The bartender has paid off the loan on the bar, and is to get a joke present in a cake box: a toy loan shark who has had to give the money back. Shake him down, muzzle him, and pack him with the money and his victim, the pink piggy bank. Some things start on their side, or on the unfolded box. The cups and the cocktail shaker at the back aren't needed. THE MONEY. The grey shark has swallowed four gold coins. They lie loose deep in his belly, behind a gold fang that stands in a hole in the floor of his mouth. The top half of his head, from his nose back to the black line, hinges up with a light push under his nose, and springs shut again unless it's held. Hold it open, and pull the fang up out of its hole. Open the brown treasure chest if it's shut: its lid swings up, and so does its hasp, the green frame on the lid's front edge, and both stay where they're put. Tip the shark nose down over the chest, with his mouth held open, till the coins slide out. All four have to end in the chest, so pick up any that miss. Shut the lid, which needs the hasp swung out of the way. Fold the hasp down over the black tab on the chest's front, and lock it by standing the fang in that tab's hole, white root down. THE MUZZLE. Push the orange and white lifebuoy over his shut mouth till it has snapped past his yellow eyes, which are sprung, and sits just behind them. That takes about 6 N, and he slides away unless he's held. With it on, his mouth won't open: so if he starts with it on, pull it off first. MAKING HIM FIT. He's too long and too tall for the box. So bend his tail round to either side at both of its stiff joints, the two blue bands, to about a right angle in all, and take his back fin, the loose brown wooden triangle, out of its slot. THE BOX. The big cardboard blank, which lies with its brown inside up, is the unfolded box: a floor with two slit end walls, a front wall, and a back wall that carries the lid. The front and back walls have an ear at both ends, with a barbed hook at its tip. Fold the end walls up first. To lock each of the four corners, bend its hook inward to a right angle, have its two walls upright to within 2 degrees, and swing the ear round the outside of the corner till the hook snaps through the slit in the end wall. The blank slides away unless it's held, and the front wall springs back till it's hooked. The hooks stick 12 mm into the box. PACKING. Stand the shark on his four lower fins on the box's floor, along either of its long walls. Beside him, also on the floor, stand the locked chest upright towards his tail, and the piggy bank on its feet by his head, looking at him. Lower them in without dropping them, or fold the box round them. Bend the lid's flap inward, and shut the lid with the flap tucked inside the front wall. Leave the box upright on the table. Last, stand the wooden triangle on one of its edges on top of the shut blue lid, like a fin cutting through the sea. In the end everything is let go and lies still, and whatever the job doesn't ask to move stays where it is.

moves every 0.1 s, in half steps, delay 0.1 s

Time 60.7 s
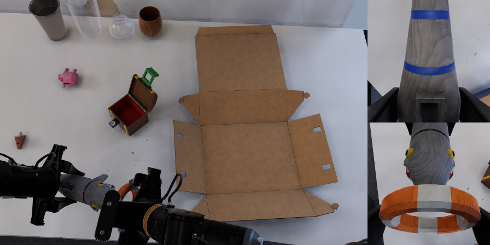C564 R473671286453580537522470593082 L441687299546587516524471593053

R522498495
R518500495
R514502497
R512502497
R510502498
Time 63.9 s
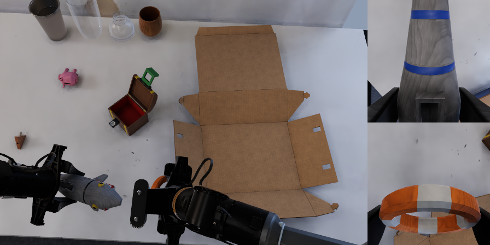C564 R494678293475592531508470595082 L441687299546587516524471593053

R571532527493492472490
R573532527493492470490
R575534527493492470490
R573536527493492470490
R573538527491492470490
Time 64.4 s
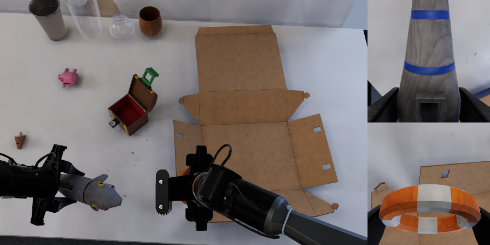C564 R508683298490595528498472596082 L441687299546587516524471593053

R577540531491490468490
R577540531493490466490
R577540531493490466490
R579538531493490466490
R579538529493492466490
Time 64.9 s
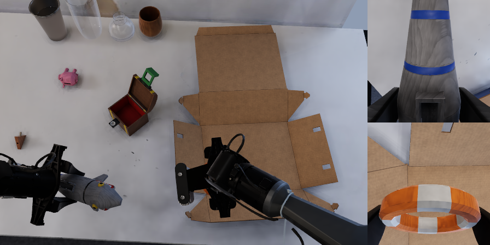C564 R522690305507597524488477596082 L441687299546587516524471593053

R581538530493492466490
R581538530493492466490
R579536531491490466490
R579536531491490466490
R583536530491490466490
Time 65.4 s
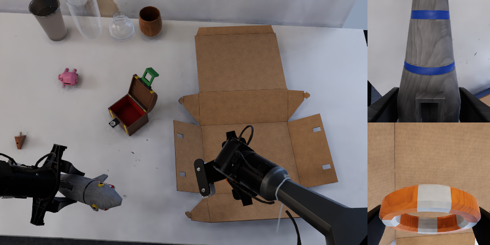C564 R537696312526594522478483596082 L441687299546587516524471593053

R581534528493492466490
R581536528493492466490
R579534529493492466490
R575532527491492468490
R553524520493494478490
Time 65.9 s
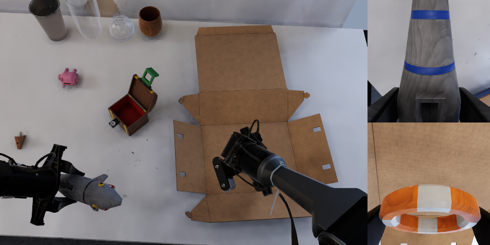C564 R554703319547586521470493595082 L441687299546587516524471593053

R543528514493494484490
R534530510493496486490
R532532511495496486490
R526530509495496488490
R522526507498496492490
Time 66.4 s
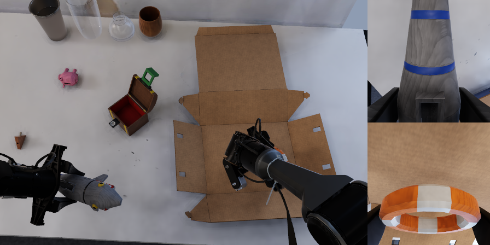C564 R561706321554582520467499594082 L441687299546587516524471593053

R514524505
R510526502
R506526500
R506528498
R504526498
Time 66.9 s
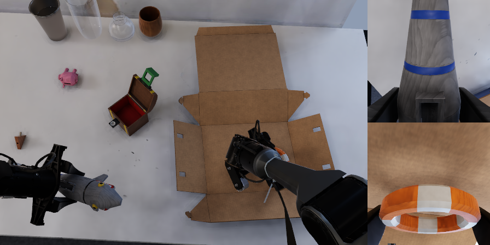C564 R563710322556580521465499594082 L441687299546587516524471593053

R504520498
R504514498
R506512498
R506512498
R504508498
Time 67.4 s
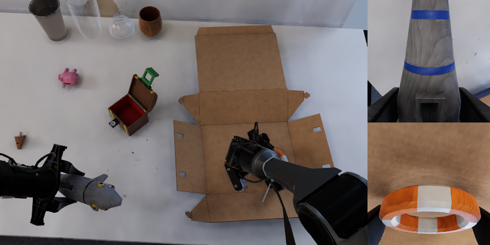C564 R563712322556580521465500594082 L441687299546587516524471593053

R504506498
R504506498
R504506498
R504506498
R504506498
R502504500
R502504500
R502504500
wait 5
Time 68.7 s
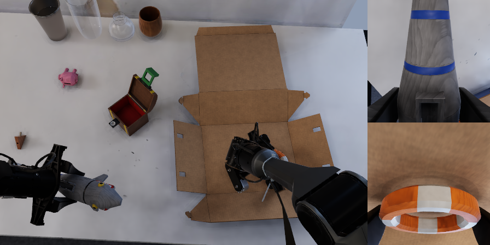C564 R563713322556580520466500594082 L441687299546587516524471593053

hold
hold
R500500500500500500518
R500500500500500500518
R500500500500500500512
hold
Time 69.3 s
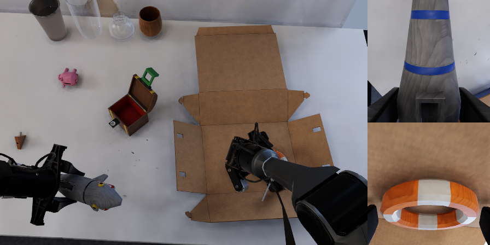C564 R563713322556580520466501594098 L441687299546587516524471593053

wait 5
R488482497
R476464491
R461442488512502503500
R453428484522502507500
R465448488518502505500
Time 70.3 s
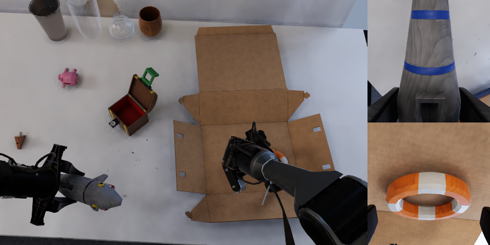C564 R560708321555580523465497594099 L441687299546587516524471593053

R484472491510504504500
R498488492
R502492492
R475482479502506510460
R451472468503508522460
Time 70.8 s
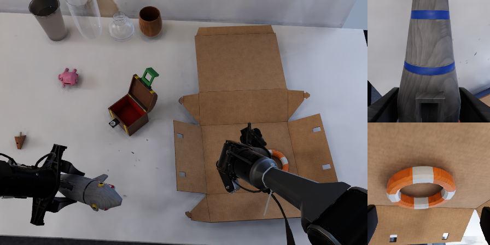C564 R556704321553580528465490593091 L441687299546587516524471593053

R434468461503508528460
R426464459505510532460
R420462459505510534460
R424462461505510534472
R422462461504510536487
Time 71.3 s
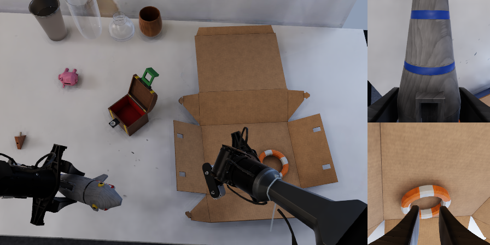C564 R543698314538588529472481594013 L441687299546587516524471593053

R420462459504510536500
R420464461504510536500
R420462461504510536500
R418462462506508538500
R416462464506508538500
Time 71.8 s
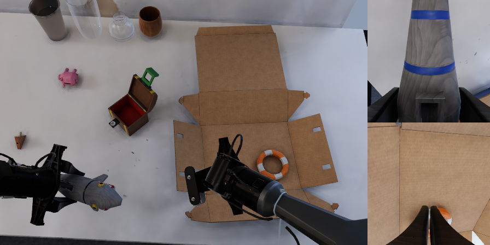C564 R529692307521593530482474595001 L441687299546587516524471593053

R414460462506508538500
R410458464506508540500
R412458464506508540500
R412458464504508542500
R412456464504508542500
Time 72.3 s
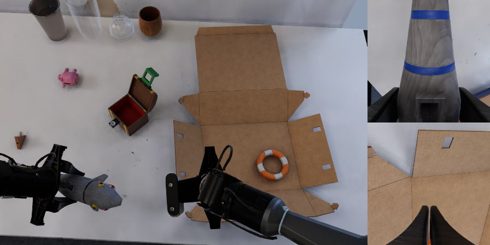C564 R514686299502595533494468594001 L441687299546587516524471593053

R414456464504508542500
R412454462502508542500
R410452462500508542500
R412452462500506542500
R412450460500506542500
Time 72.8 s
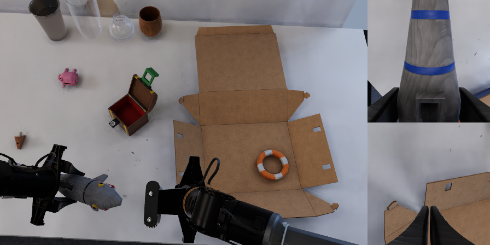C564 R499680293482592535507466594001 L441687299546587516524471593053

R414452462500506542500
R422452465500506538500
R439460475499504530500
R445470486501502522500
R450480494501500518500
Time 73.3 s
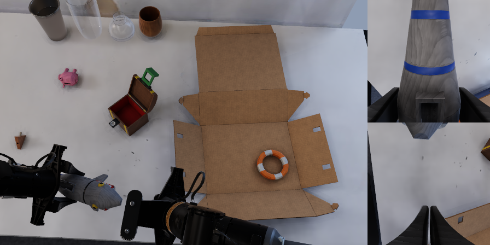C564 R485674286464586536518469593001 L441687299546587516524471593053

R452486496501500514500
R458486496501500512500
R462486496501500512500
R466486498500498510500
R468486497502498510500
